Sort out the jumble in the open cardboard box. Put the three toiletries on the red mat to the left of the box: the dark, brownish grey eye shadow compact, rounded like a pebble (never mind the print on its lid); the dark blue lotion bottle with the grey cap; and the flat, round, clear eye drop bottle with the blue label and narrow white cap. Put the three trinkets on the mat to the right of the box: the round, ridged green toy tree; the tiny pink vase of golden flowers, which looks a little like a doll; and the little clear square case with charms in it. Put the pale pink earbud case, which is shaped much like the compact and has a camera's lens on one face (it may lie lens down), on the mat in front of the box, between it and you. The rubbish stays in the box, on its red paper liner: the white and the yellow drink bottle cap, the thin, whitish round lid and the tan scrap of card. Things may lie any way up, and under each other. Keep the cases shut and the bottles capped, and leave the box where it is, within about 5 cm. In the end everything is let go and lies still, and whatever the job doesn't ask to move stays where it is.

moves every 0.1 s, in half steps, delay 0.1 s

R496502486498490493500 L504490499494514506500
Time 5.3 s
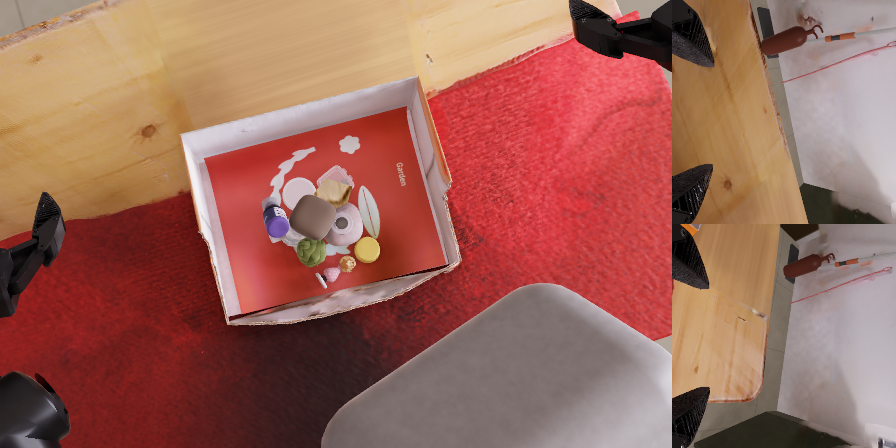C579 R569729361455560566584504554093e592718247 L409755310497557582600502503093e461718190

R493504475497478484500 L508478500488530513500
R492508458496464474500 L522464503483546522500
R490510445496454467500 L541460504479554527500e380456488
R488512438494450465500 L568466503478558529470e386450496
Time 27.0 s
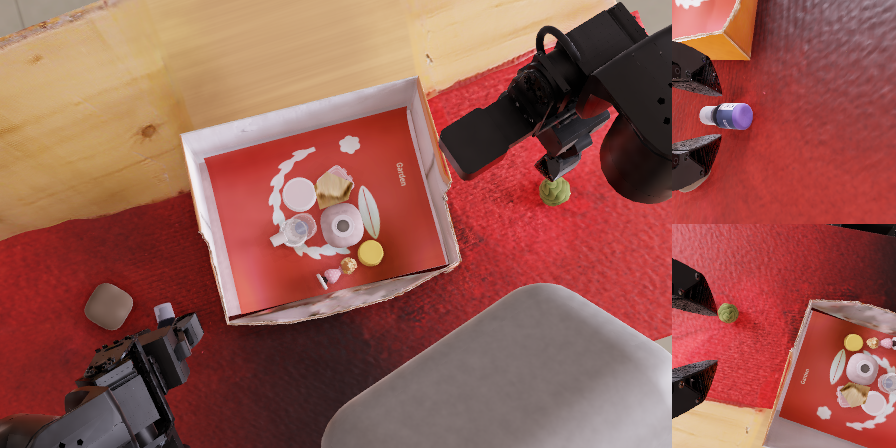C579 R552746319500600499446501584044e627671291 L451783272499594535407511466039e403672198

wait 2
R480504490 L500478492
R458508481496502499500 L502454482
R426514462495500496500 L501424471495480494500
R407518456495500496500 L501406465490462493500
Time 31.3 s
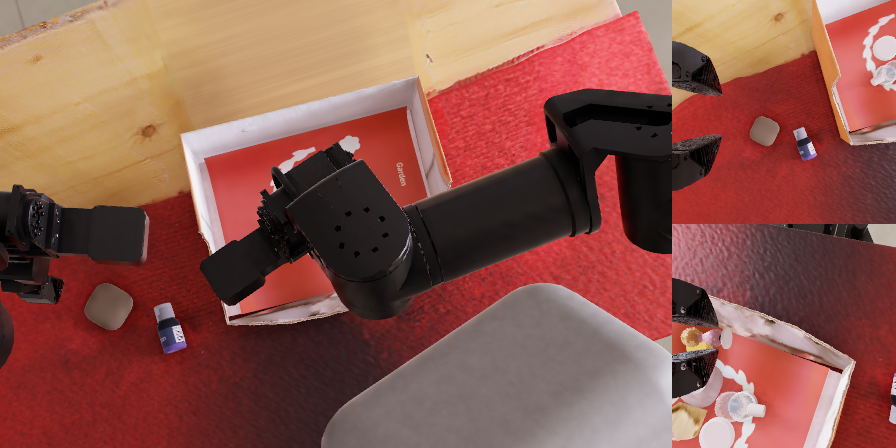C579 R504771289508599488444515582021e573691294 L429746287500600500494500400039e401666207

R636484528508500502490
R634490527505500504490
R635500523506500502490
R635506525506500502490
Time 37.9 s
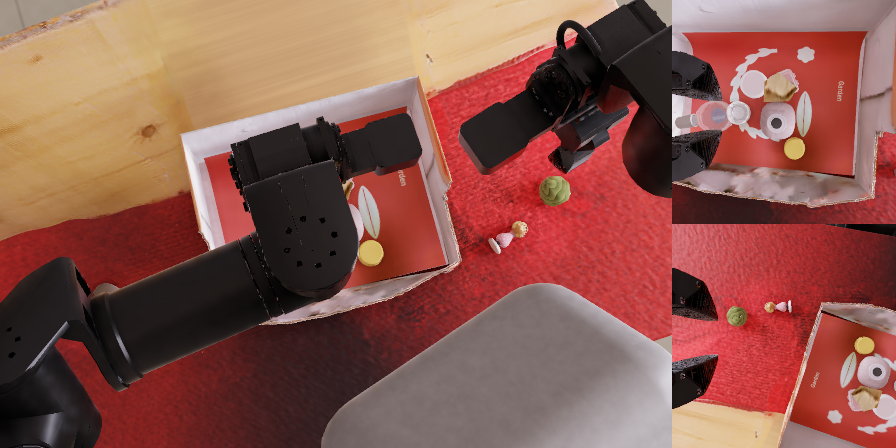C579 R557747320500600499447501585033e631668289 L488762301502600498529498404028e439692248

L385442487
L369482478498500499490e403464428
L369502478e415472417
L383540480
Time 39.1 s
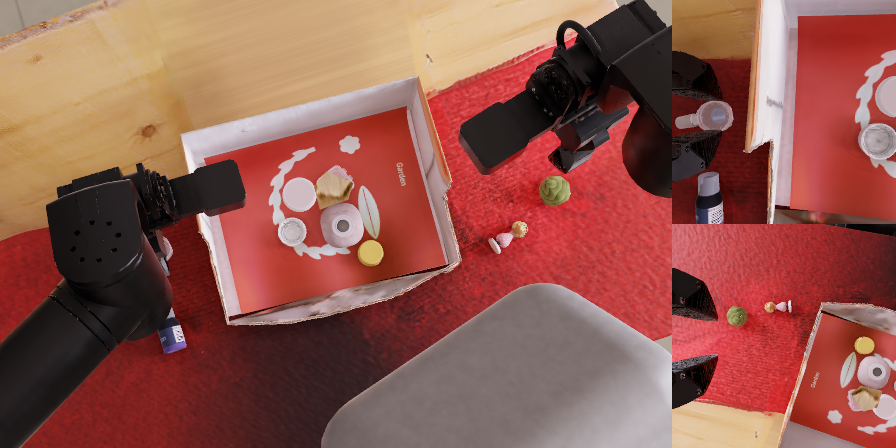C579 R557747320500600499447501585033e631668289 L447786296502600498529498404028e420692225

L505510497498500499515
L504502499501500498513
L504500501501500498506
hold
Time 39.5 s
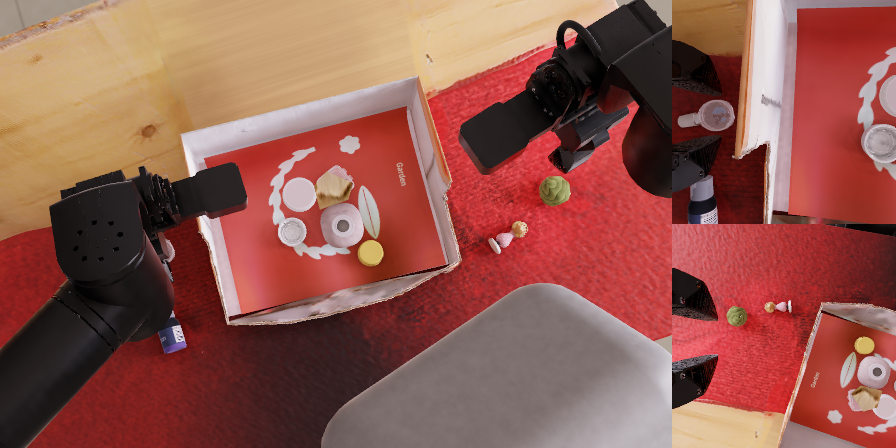C579 R557747320500600499447501585033e631668289 L447788296502600498529498404041e421693225

hold
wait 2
R485502495500490500500 L503478499
R468506490500482500500 L500456500
R437510480499470502500 L496420507502510501500
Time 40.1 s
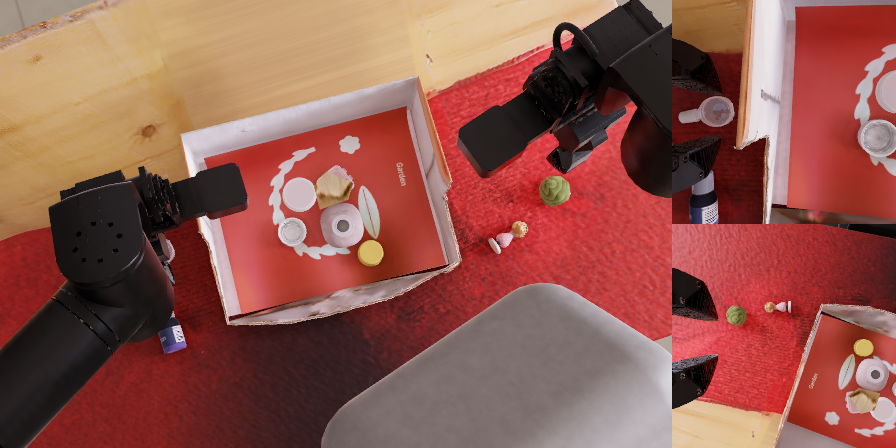C579 R555747319500600499443501582033e629669290 L448786295503600497529496404042e420692225

R420514475499460502500 L493398508503518503500
R400518471500450500528 L491380508505528504500
R391520468500444500528 L491374501506536502500
R383522465500442500522 L482386490506534502500
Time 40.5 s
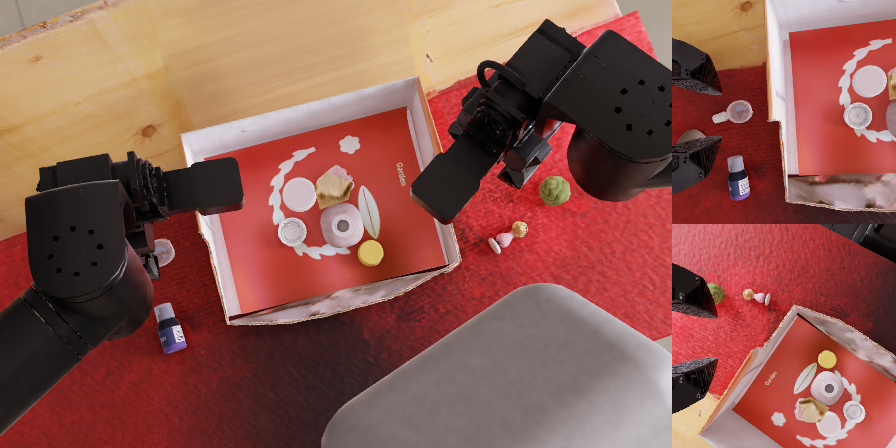C579 R538750314500600499421501561046e619673296 L448766295502600497514497401042e413683224

R387526467500444500509 L477402480504528501500
R393536468500442500500 L479430479502520501500
R400546473500442500500 L481448486503514503500
R419558479501442498500 L490474493501506503500
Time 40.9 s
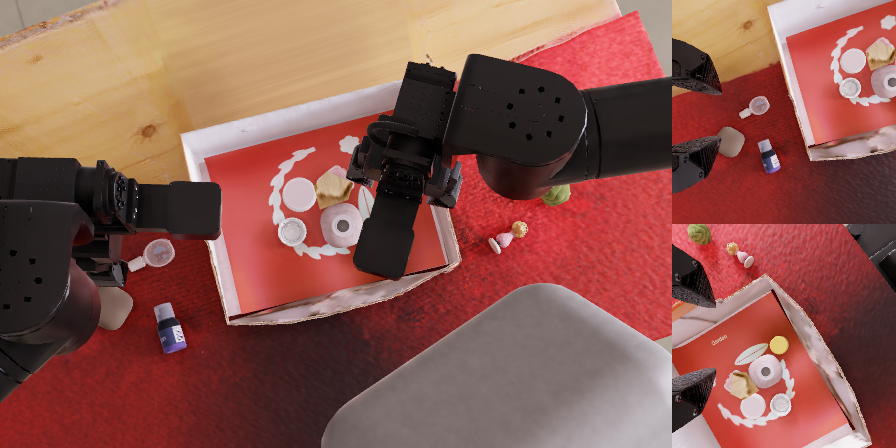C579 R516756307500600499403500523061e601677302 L444749291501600499495499400042e406673218

R434566484503440499500 L494490500
R459570491503446499500 L497496501
R475570494500454500500 L497496501
R489554501501468498500 L497496501
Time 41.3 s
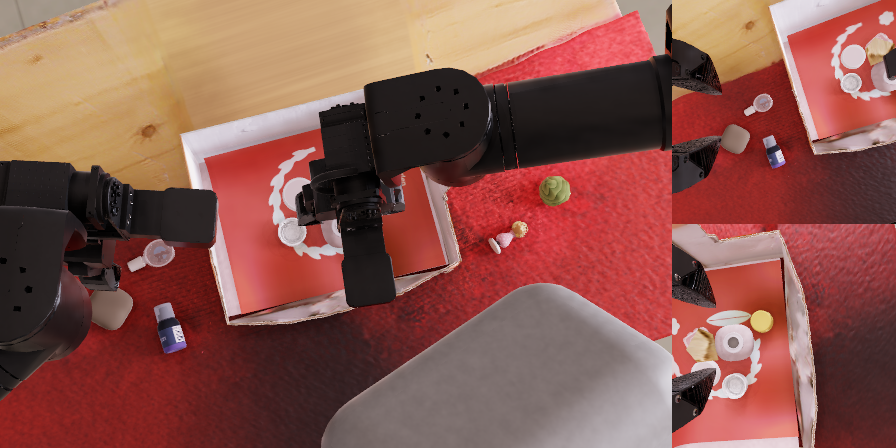C579 R504769303500600499402500482061e586678304 L444747290500600499494499400042e405672217

R495540503501478498500 L497498501
R496518501500488500500 L499498502
R500506500 Le496488501
Le496488501
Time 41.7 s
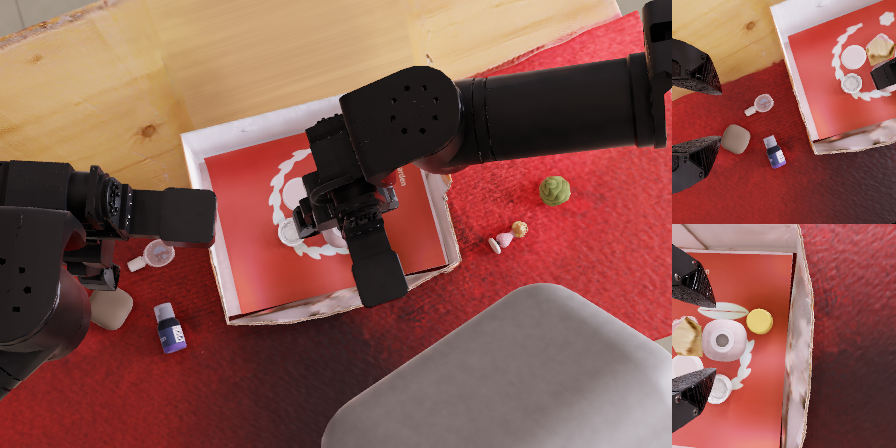C579 R503776304501600499405501469061e582679304 L444747290500600499494499400042e405672217

hold
hold
hold
hold
hold
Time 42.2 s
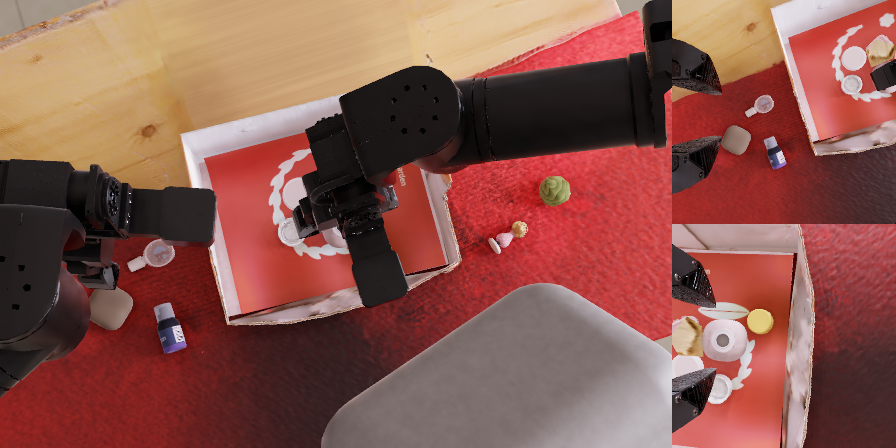C579 R503776304501600499405501469061e582679304 L443747290500600499494499400042e404670217

hold
hold
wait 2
R497518501
R496538501
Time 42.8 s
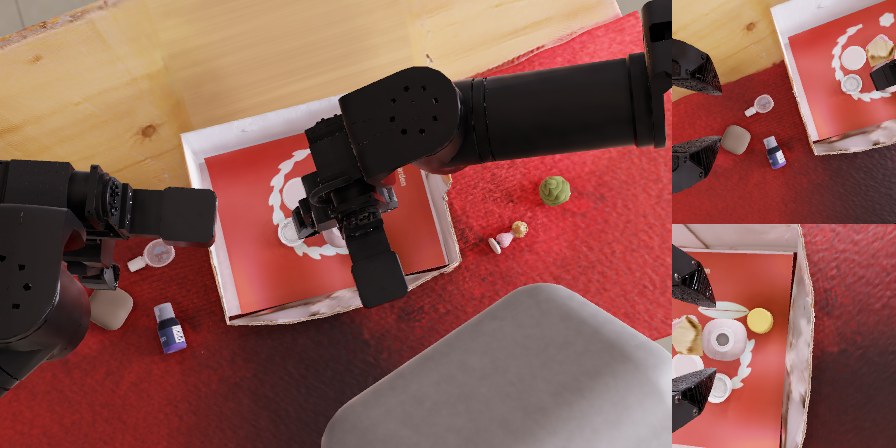C579 R503777304500600499405500468061e581679304 L443747290500600499494499400042e404670217

R501544498
R503538497
R503532499
R504530499
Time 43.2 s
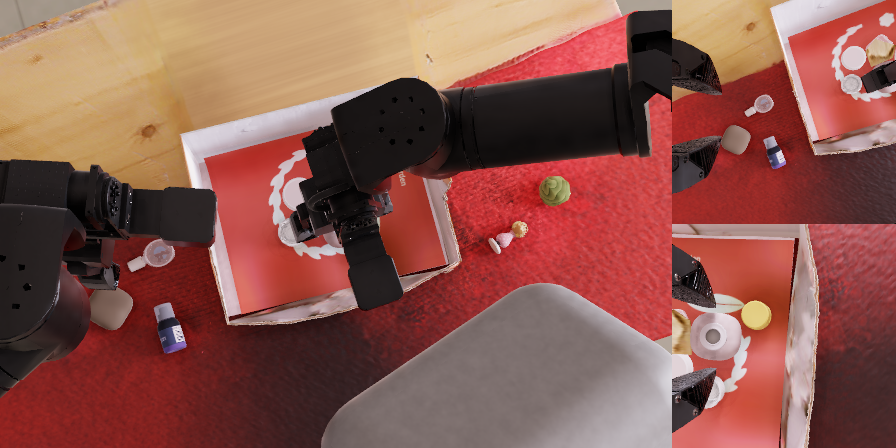C579 R502784304500600500405500468061e579681303 L443747290500600499494499400042e404670217

R504518499501500498460
R503506499501500498460
R501502498500500500466
R502502501500500500471
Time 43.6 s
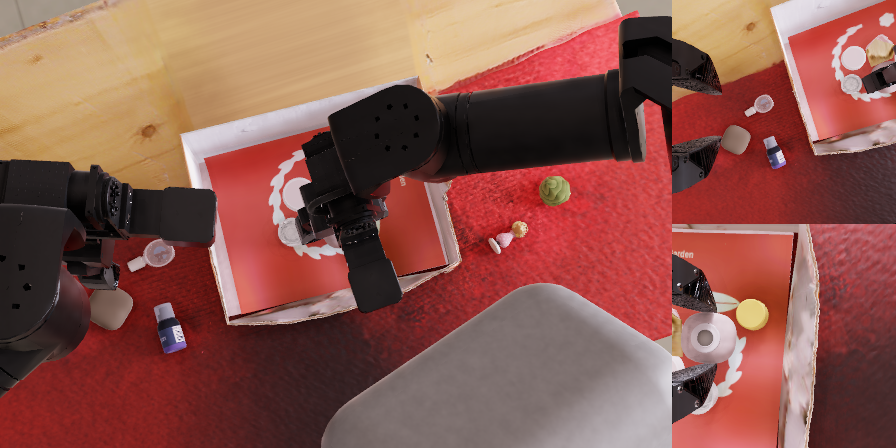C579 R502786303501600500405501468050e578682302 L443747290500600499494499400042e404670217

R502502501500502500471
R504502501500502500471
hold
hold
hold
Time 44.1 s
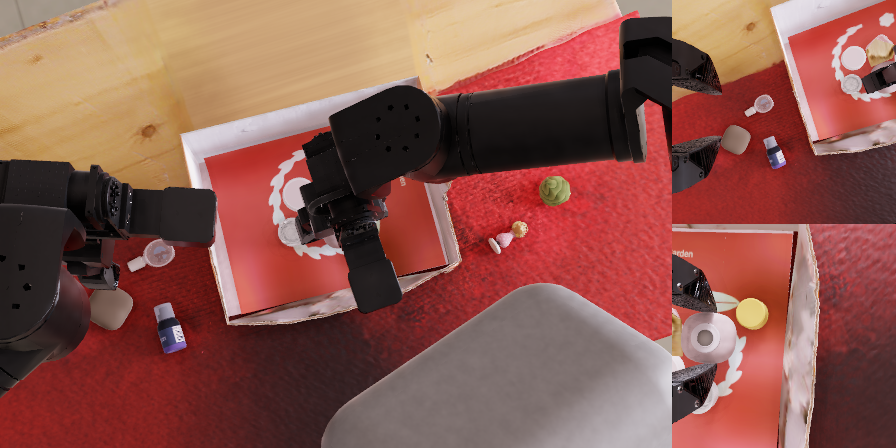C579 R502786303500600500405500468050e578682302 L443747290500600499494499400042e404670217

hold
R502480501
R502458501
R495426488499512502490
R495408475501524503490
R500424427499528502490
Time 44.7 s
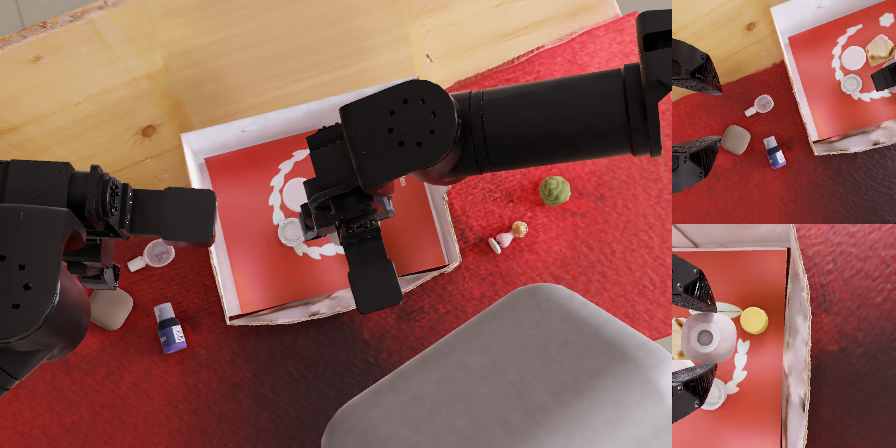C579 R504777302502600500403502475050e582681302 L443747290500600499494499400042e404670217

R507446385499530504490
R512478355497526503490e523558461
R515496352497524501490e506566454
R515528358496528501490
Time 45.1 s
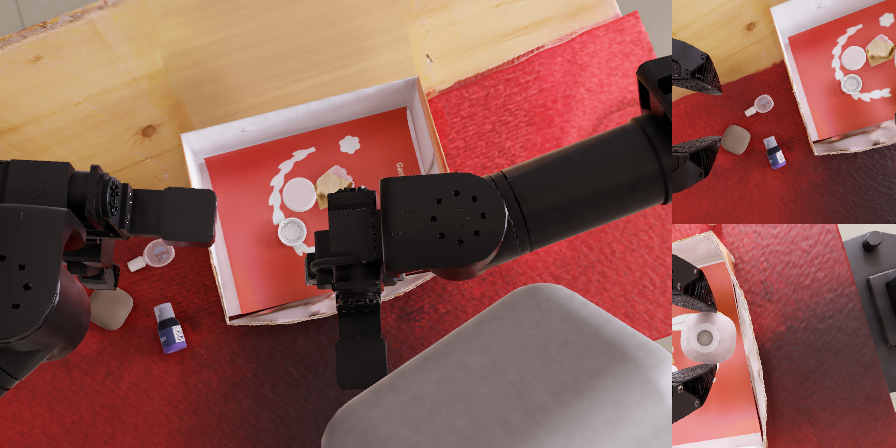C579 R506768283501600502400501498050e588687298 L443747290500600499494499400042e404670217

R511548365495532503490
R510572415496526501490
R504582455496514499490
R502568494501508498490
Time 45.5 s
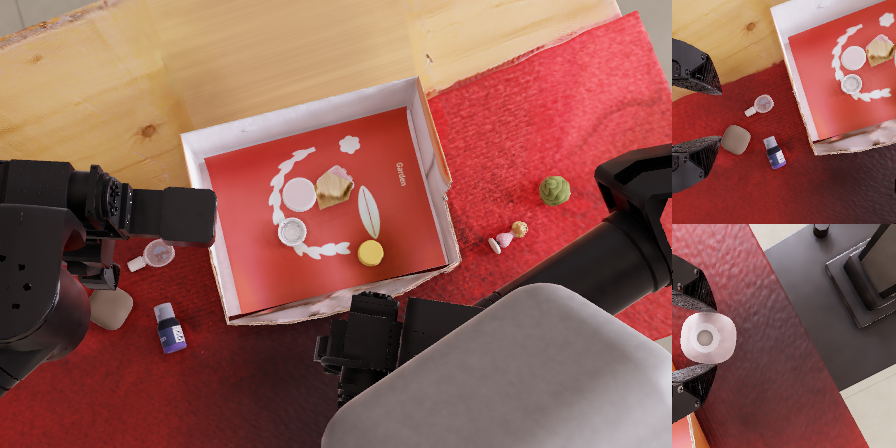C579 R508779263500600500402500517050e587700288 L443747290500600499494499400042e404670217

R500548494
R497522497499500502514
R497506497497500501514
R496498499498500499512e494494506
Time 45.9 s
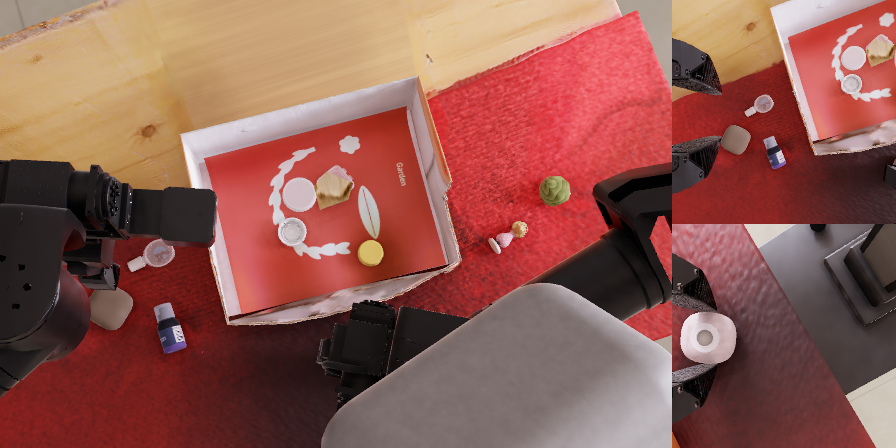C579 R509788262501600500402501520054e586703284 L443747290500600499494499400042e404670217

R496498501500500500506e492494506
R493496502
R494496500
R496498499
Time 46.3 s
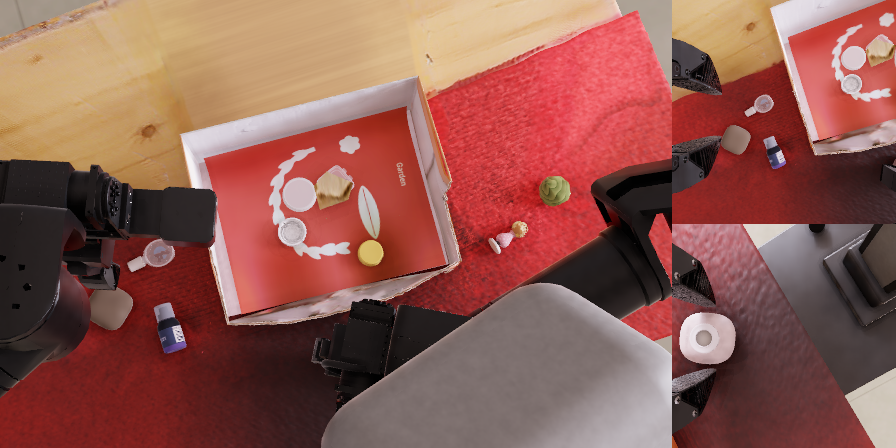C579 R509788262501600499402501520062e586702285 L443747290500600499494499400042e404670217

R496498501
hold
hold
hold
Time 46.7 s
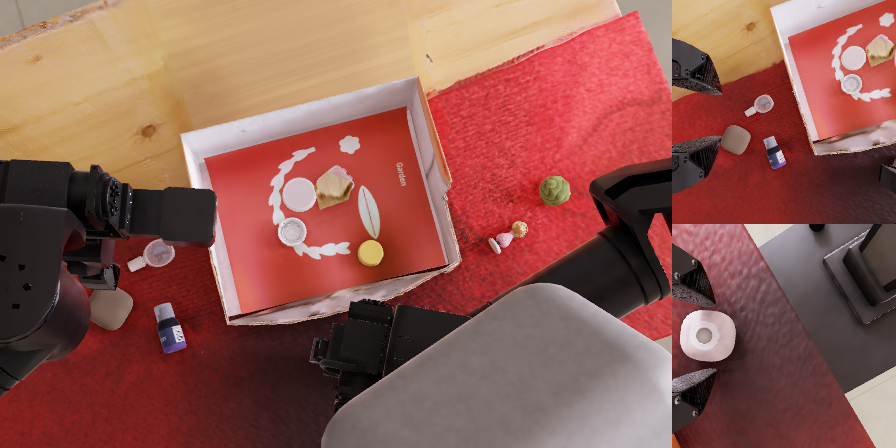C579 R508788262501600499402501520062e585702285 L443747290500600499494499400042e404670217

hold
R500478500
R500454500
R497424510502498501500
R498406520502496501500
R487436569501484503507
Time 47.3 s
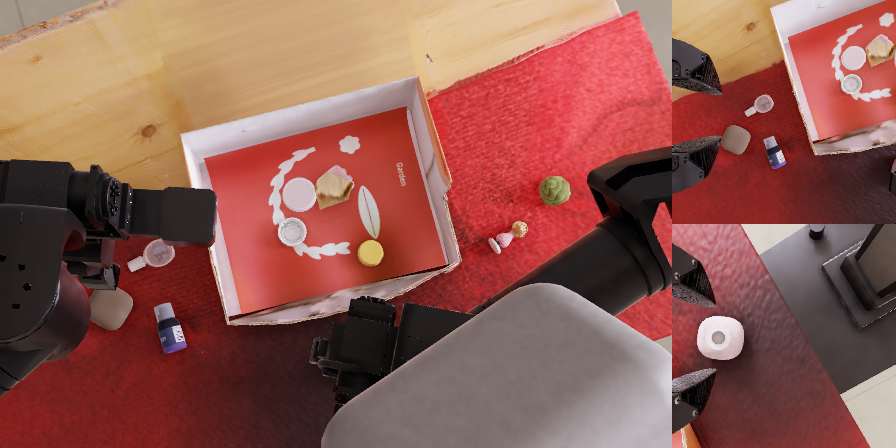C579 R509777262502600499402502518062e585699289 L443747290500600499494499400042e404670217

R481476614499472502507
R483496648504472501496e511428558
R481496647504474501494
R484498646504478499494
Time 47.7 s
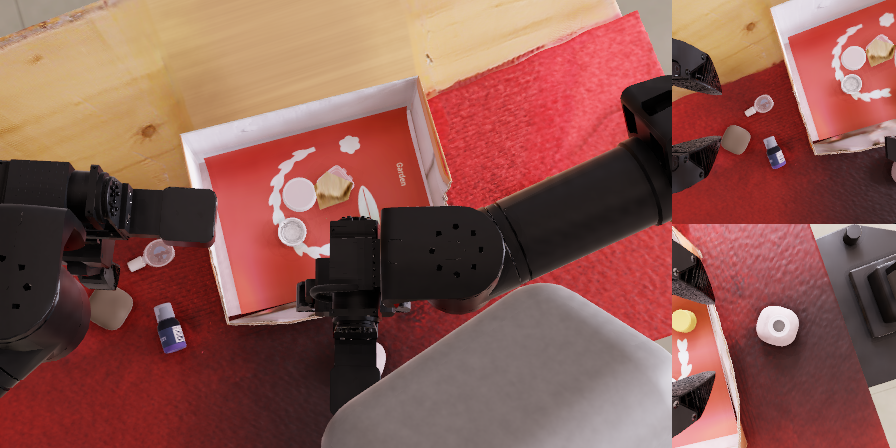C579 R505772281500600498400500497065e587688298 L443747290500600499494499400042e404670217

R484498646504482499500
R484500631503480499500
R484504617502476501500
R489508582502476501500e462482509
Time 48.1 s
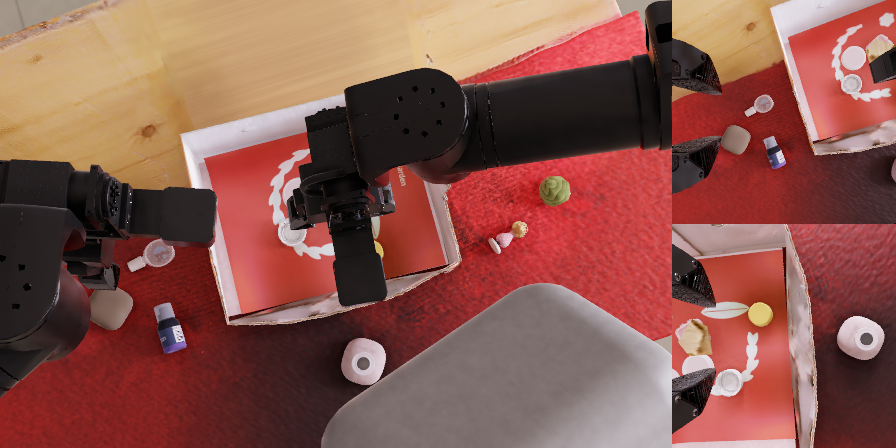C579 R501772306500600499402500480061e582678304 L443747290500600499494499400042e404670217

R498512554503478499500e468492502
R497510522503488499500
R500504513
hold
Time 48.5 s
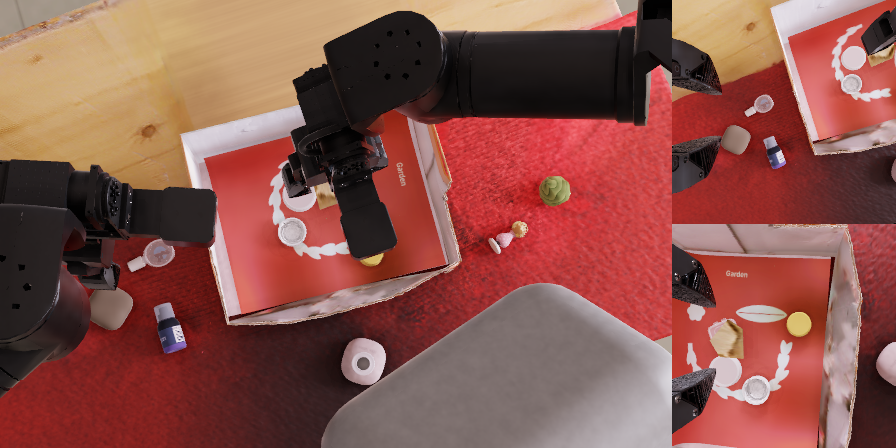C579 R500774315501600500405501468061e576676305 L443747290500600499494499400042e404670217

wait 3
R500520500
R500540500
R501546496
R503540497
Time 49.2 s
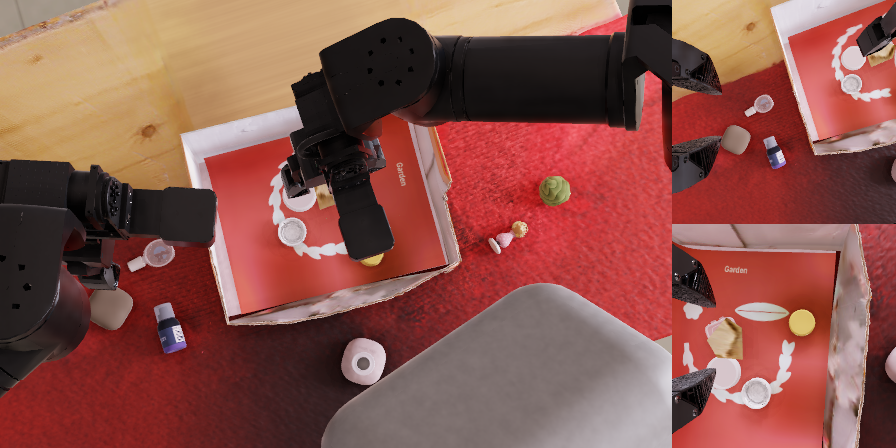C579 R500779316501600501405501468061e575677304 L444747290500600499494499400042e404670217

R501534498
R501532496
R501520496498500499460
R503508497498500499460
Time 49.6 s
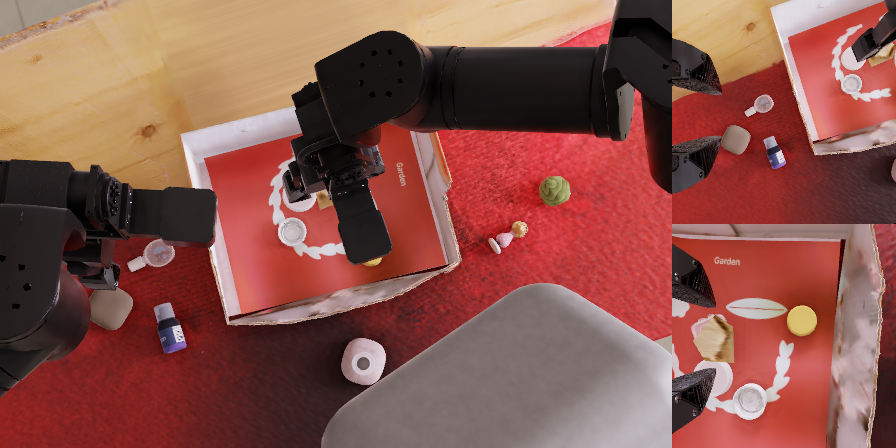C579 R500785316501600501405501468058e572680303 L444747290500600499494499400042e404670217

R501502498497500501465
R501500498499500502473
R503500499500500500473
R503502499500500500473
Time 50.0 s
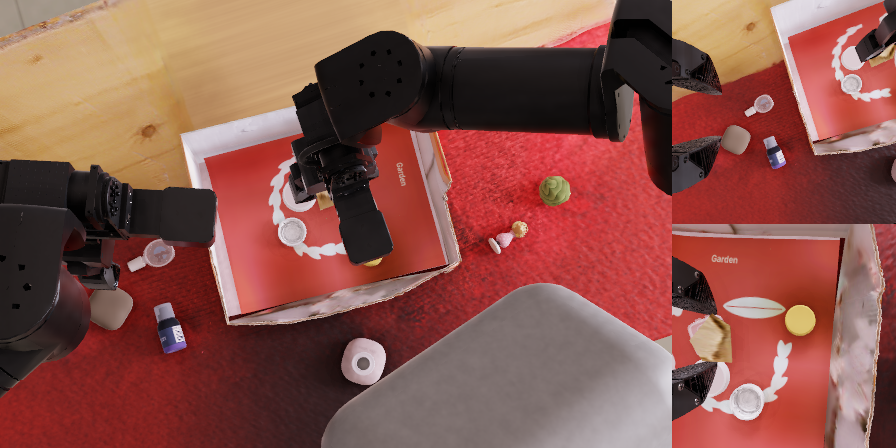C579 R500785316501600500405500468047e572680303 L444747290500600499494499400042e404670217

hold
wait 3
R502478501
R503456499
R533456483
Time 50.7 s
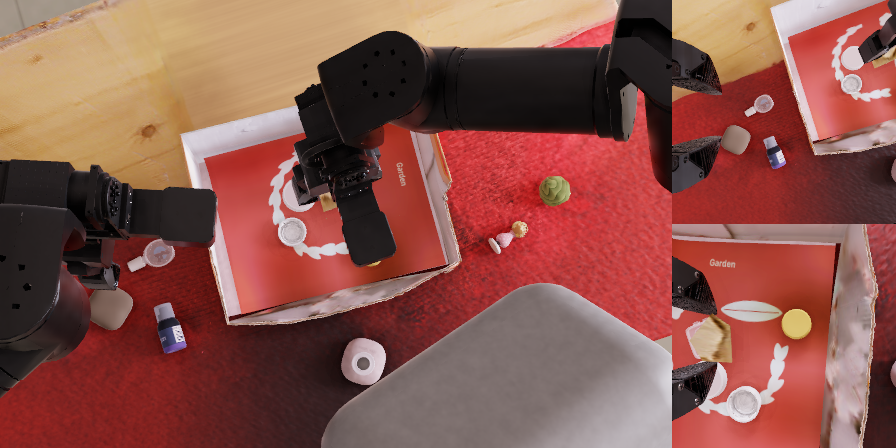C579 R501783315501600500405501468047e575679303 L444747290500600499494499400042e404670217

R568468465
R570510463
R546538468
R521548479
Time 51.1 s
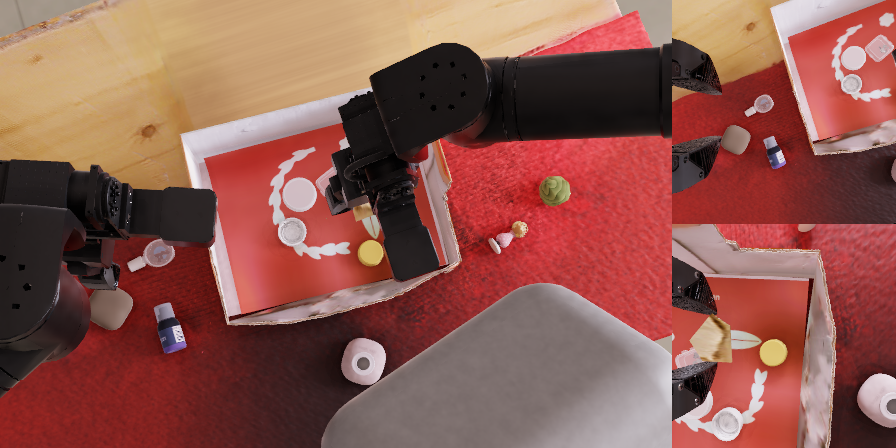C579 R511781310500600500405500468047e587678304 L444747290500600499494499400042e404670217

R509544492
R498524499500500500514
R497506497500500500514
R496498499500500500512
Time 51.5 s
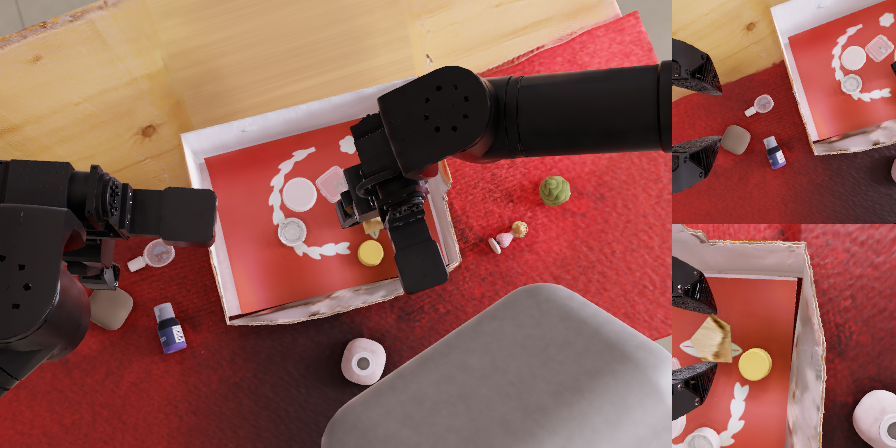C579 R514788308501600500405501468051e587681302 L444747290500600499494499400042e404670217

R496498499500500500506
R496498499
R496498499
hold
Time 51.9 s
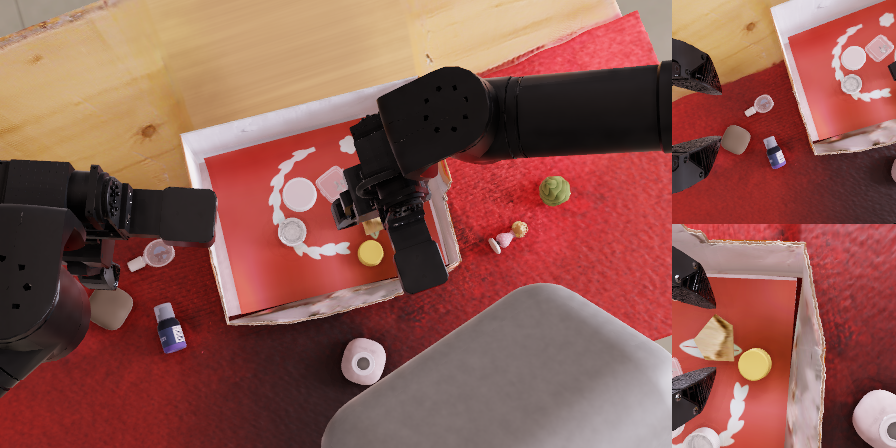C579 R514788308501600500405501468059e588681302 L444747290500600499494499400042e404670217

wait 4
R499474502 L488500498
R499450502 L478498497
R496446507500522500500 L482498498
R498458508500542500500 L492500500
R493476502499556502490
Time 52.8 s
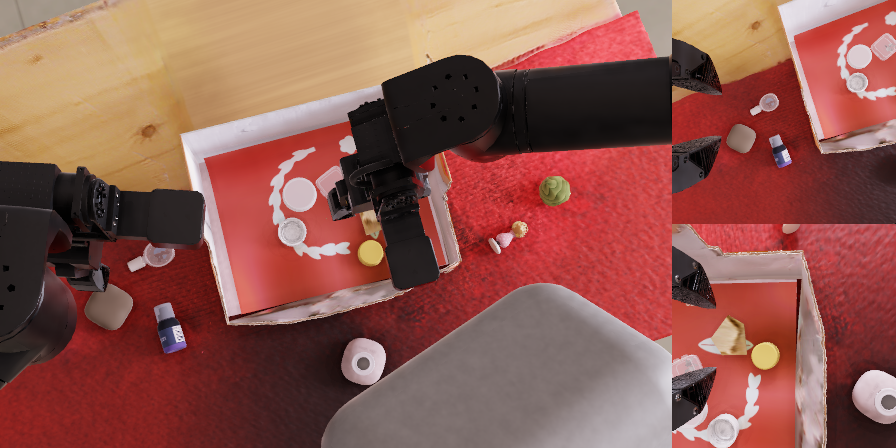C579 R513779309501600500402501478059e590680303 L441746290500600499494499400042e404669216

R491488501499564502490
R482494505497566501492
R476496509497564501500
R464496514499564502500e466544475
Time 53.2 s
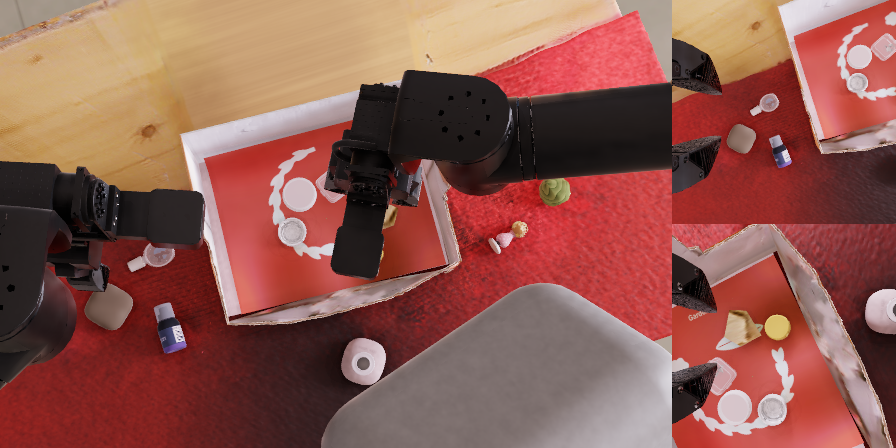C579 R510776312501600500403501525051e591685300 L441746290500600499494499400042e404669216

R460498515498564499500e454544473
R462502513497564501500
R466502515499564502500 Le496488499
R478504510500548500500 Le496488501
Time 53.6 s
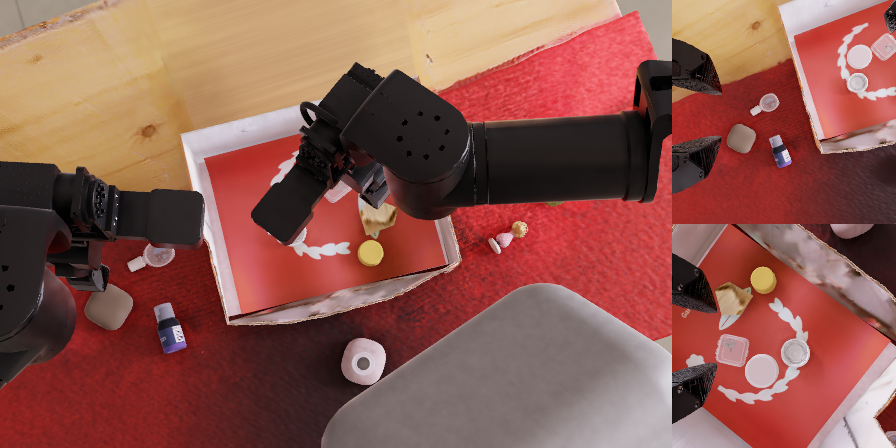C579 R504775316500600500425500567050e583692295 L441746290500600499494499400042e404669216

R482502505500532500500
R494502505500516500500
hold
hold
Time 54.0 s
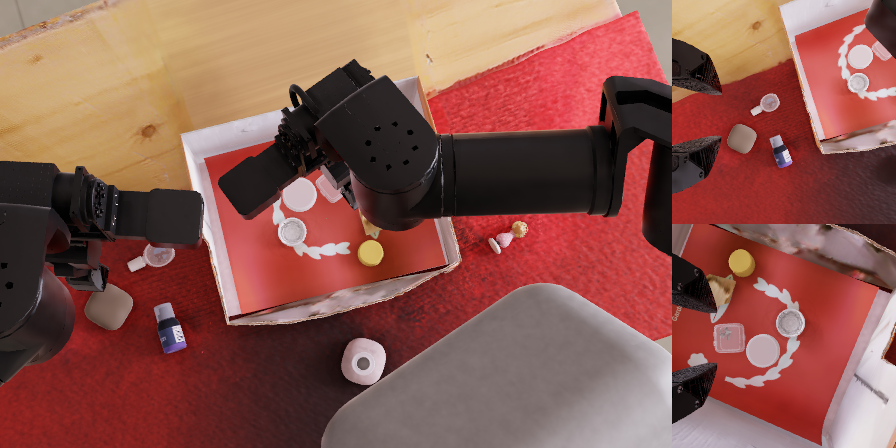C579 R501775317500600499440500580050e577694293 L441746290500600499494499400042e403668216

hold
hold
hold
hold
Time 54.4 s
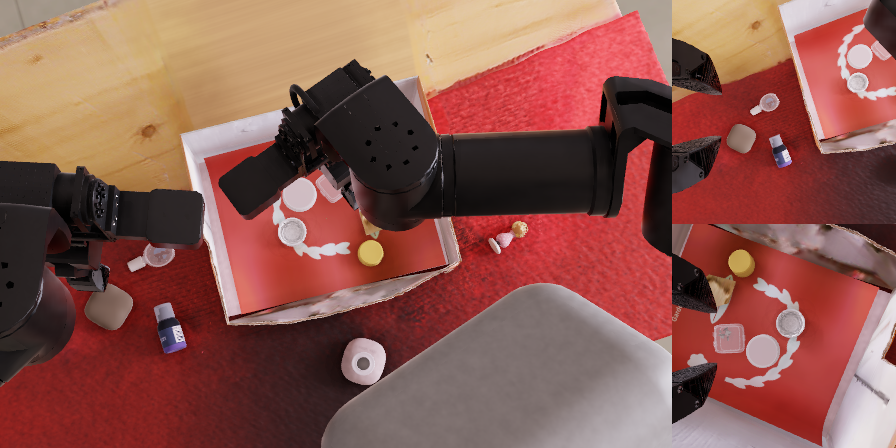C579 R501775317500600499440500580050e576694293 L441746290500600499494499400042e403668216

hold
R500520500
R500540500
R500544494
R498536493
R497532495
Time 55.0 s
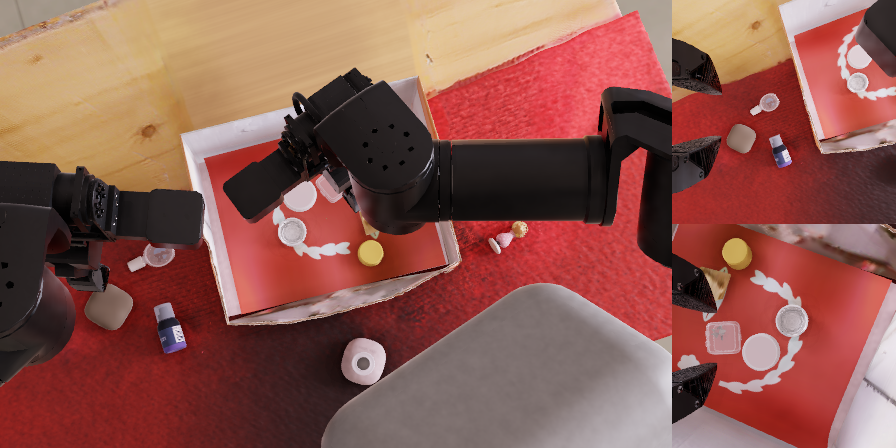C579 R501782318500600500440500580050e576696291 L441746290500600499494499400042e403668216

R497530495
R497516495498500499460
R497504497498500499460
R495498496499500502467
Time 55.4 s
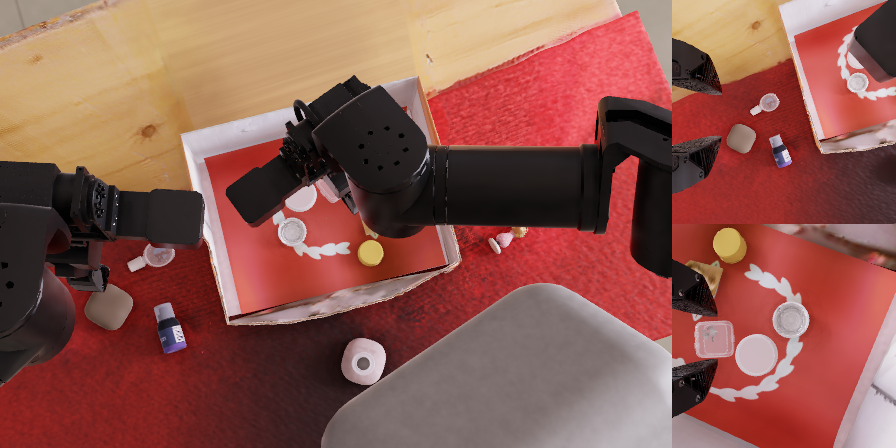C579 R501787317500600500440501580039e575698290 L441746290500600499494499400042e403668216

R494498498499500502476
R499498497500500500476
R500500500500500500476
hold
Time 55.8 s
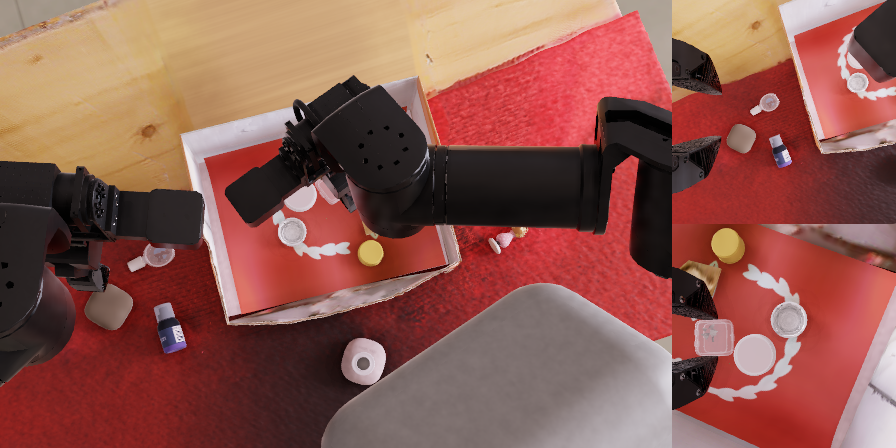C579 R501787317500600499440501580035e575698290 L441746290500600499494499400042e403668216

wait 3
R498478499
R500458500
R501428504
R503408505
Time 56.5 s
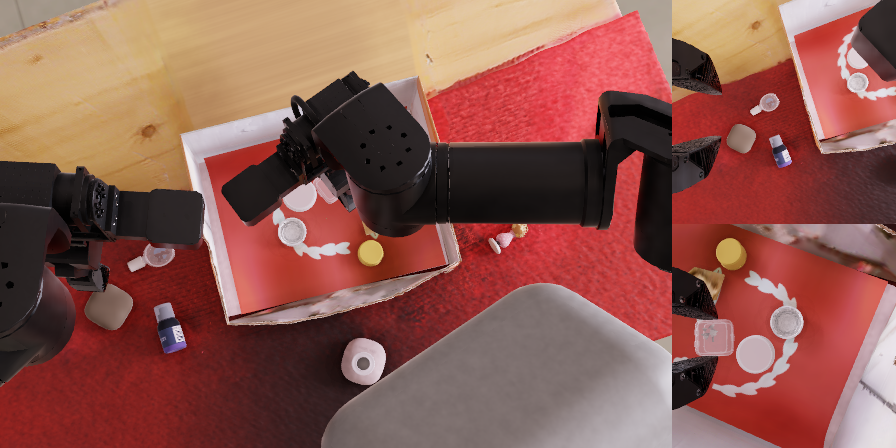C579 R501781317500600499440501580035e576696291 L441746290500600499494499400042e403668216

R511388505
R525380506
R561396513
R586414514e587438536
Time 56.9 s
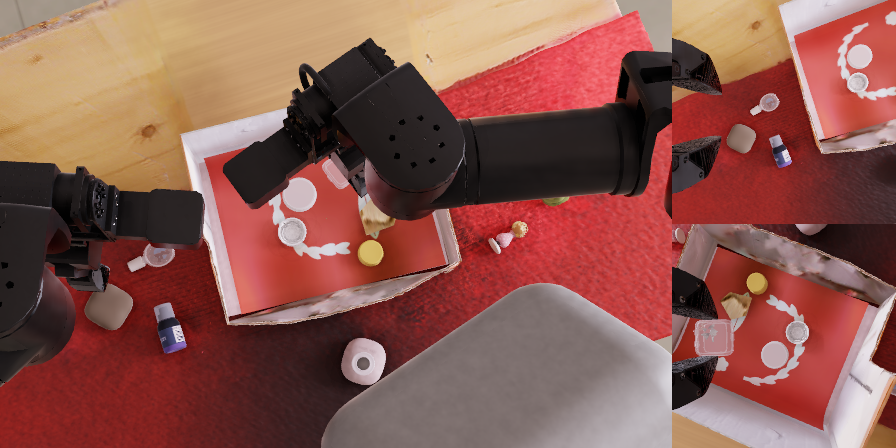C579 R505759317500600498440501580035e583688298 L441746290500600499494499400042e403668216

R615448515e611444520
R623470515
R629506511
R625526508
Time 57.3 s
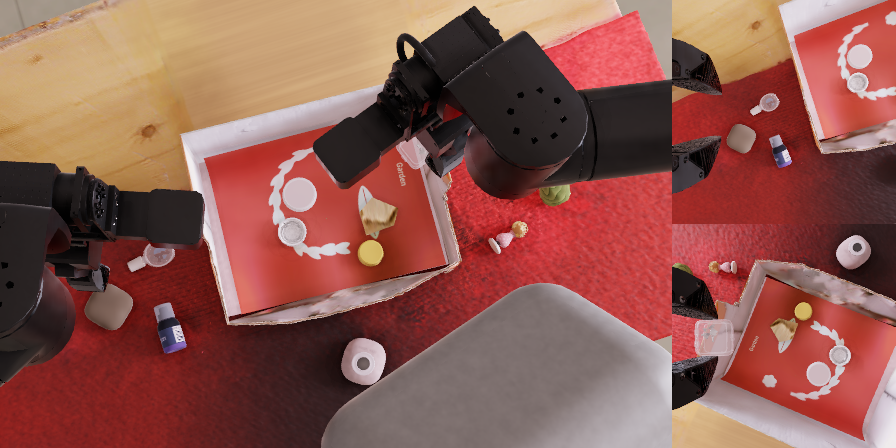C579 R527750320499600500440500580035e604679299 L441746290500600499494499400042e403668216

R608564502
R591590503
R560610496
R537618497
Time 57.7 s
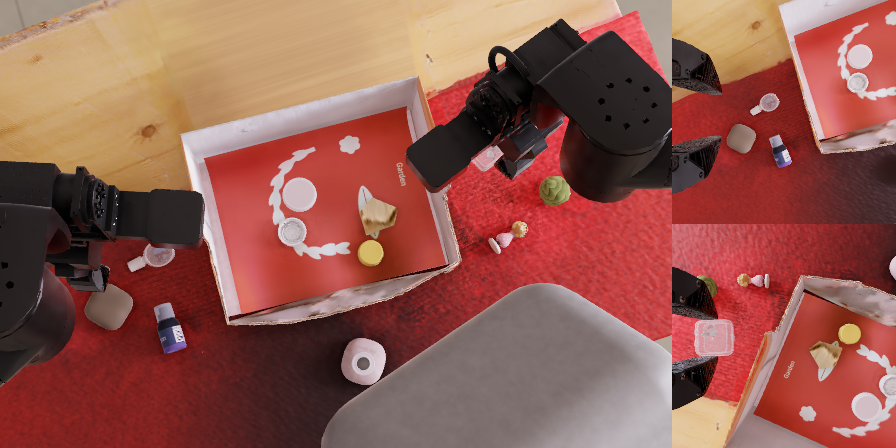C579 R546763322499600501440499580035e620679292 L441746290500600499494499400042e403668216

R515608492
R507594490
R504568495
R504552493
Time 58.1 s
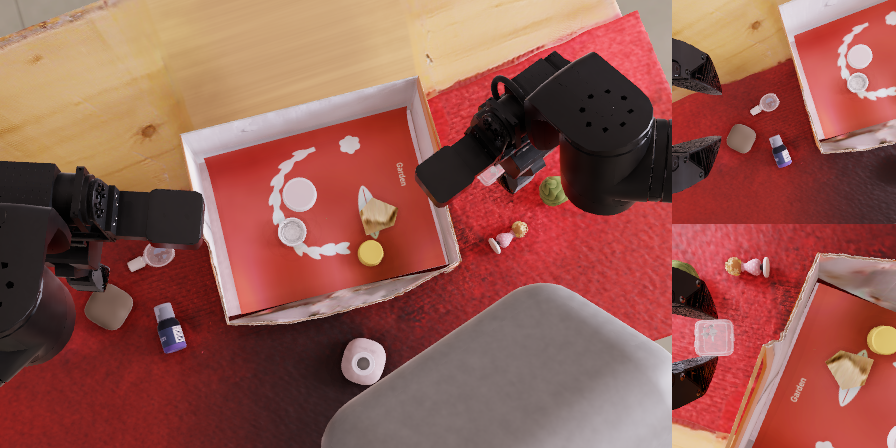C579 R548782322499600500440499580035e619685288 L441746290500600499494499400042e403668216

R504526495499500497514
R502510494499500497514
R501502498500500500512
R500502500500500500506
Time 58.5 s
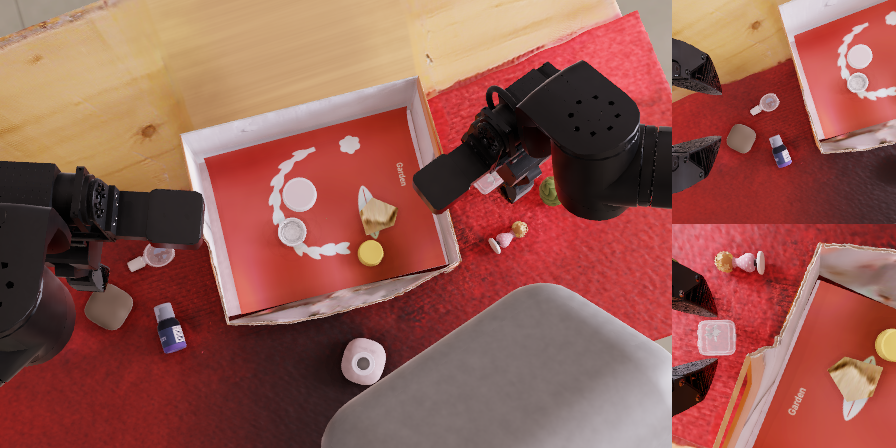C579 R549787321500600499440500580044e617687288 L441746290500600499494499400042e403668216

hold
hold
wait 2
R501480498
R501458498
